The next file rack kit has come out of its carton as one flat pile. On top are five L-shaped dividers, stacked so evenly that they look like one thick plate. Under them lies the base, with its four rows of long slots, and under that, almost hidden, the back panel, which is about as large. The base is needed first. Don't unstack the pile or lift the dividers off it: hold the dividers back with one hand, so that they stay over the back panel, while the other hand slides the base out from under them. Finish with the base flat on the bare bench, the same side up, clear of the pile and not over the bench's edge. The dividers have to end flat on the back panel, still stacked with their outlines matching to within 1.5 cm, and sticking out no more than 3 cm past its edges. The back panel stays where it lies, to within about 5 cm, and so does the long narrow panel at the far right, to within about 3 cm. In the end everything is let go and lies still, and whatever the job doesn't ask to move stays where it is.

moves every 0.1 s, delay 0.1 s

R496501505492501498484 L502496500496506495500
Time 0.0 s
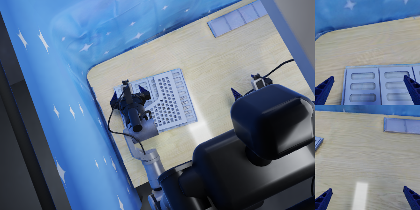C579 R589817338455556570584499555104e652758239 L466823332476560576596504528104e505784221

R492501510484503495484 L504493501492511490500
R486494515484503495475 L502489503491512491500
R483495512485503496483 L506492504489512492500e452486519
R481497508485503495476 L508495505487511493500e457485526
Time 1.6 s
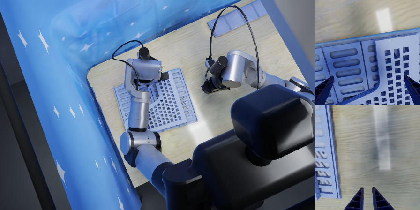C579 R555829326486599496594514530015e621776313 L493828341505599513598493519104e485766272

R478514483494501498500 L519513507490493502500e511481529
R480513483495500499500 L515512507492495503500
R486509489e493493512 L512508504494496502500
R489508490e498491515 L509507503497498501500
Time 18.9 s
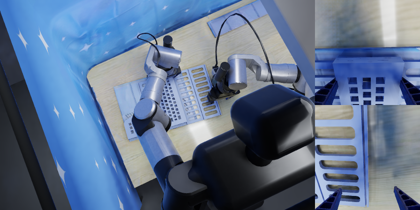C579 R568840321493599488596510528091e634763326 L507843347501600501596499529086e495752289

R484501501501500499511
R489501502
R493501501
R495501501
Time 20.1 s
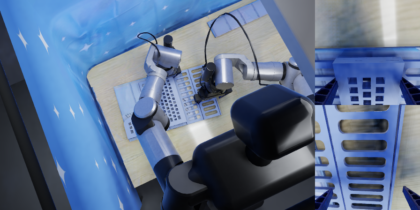C579 R558841322494599489596508527102e623763328 L507843347501600500596499528086e494750290

hold
hold
hold
hold
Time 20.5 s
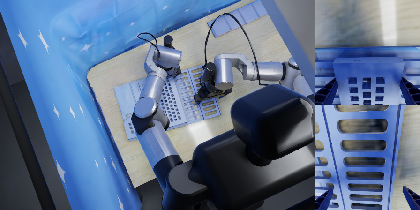C579 R558841322495599489596508527102e623764328 L507843347501600500596499528086e494750290

hold
R500503500
R501506500
R501506501
R501506500
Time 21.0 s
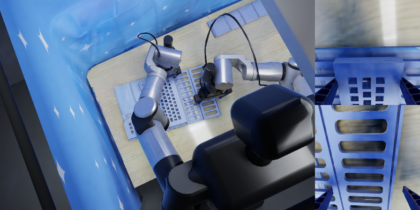C579 R558843322495599489596508527102e623764328 L507843347501600500596499529086e494750290

R500505500
R500506500
R500506500
R500504500
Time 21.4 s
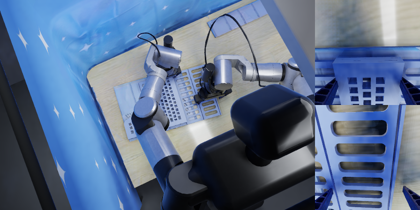C579 R559845322495599489596508527102e623764327 L507843347501600500596499529086e494750290

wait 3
R501502500
R503502501
R506502501
R508502502
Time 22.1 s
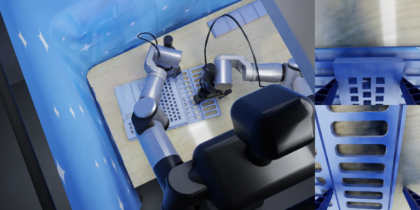C579 R559845322494599489596509527102e624764327 L507843347501600500596499529086e494750290

R511501503
R513501503
R512501504
R510501503
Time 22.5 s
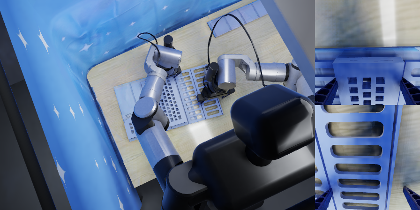C579 R563845323495599489596508527103e627764327 L507843347501600501596499529086e494750290

R508500503
R505500502
R505501502
R507501502
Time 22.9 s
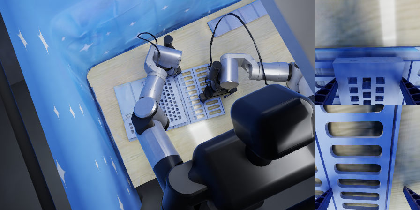C579 R564845324495599489596508527103e629763327 L507843347501600501596499529086e494750290

R508501503
R507500502
R505500502
R503501501
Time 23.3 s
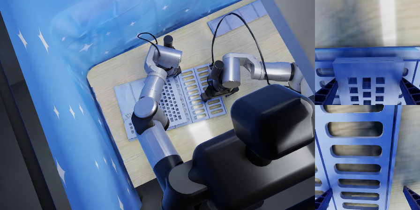C579 R566845324495599489596508527103e631763327 L507843347501600500596499529086e494750290

R502501501
R502501501
R502501501
R502500501
R502500501
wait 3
R503500501
R505501501
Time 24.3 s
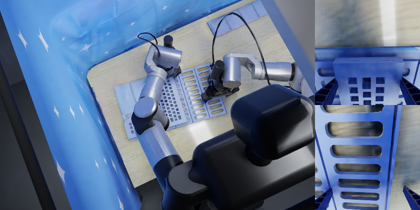C579 R567845325495599489596508527103e632762327 L507843347501600500596499529086e494750290

R507501502
R509501502
R512501503
R514501503
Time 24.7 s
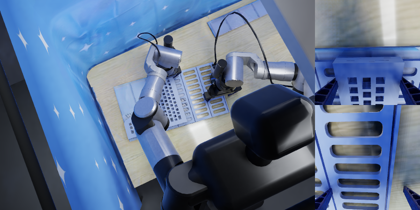C579 R570845326495599489596508527103e635761327 L507843347501600500596499529086e494750290

R515500503
R515500503
R515500504
R515500504
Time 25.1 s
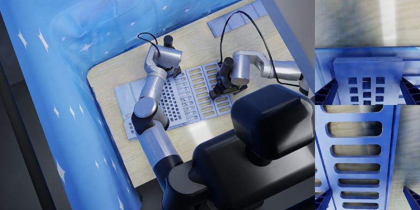C579 R577845328495599489596507527104e640759326 L507843347501600500596499529086e494750290

R514500504500500499500
R514500503
R515501503501500499500
R514501503
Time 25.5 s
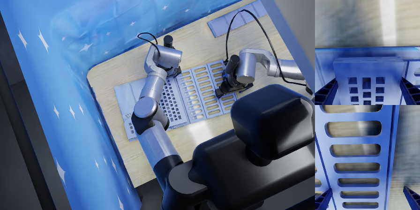C579 R584846330497599490596506527104e644757326 L507843347501600500596499529086e494750290

R508500502
R507500502500500499500
R507500502
R508501502
